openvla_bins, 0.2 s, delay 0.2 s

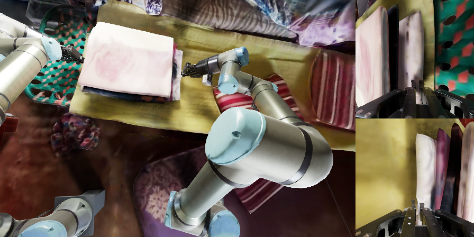R 22 -229 870, -77 6 63, -63 -18 -75, 9. L -447 -274 804, 62 19 76, -78 6 62, 9. Camera 836, 11 -17 -98

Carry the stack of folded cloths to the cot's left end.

126 125 110 126 147 125 0 134 125 111 129 107 132 0
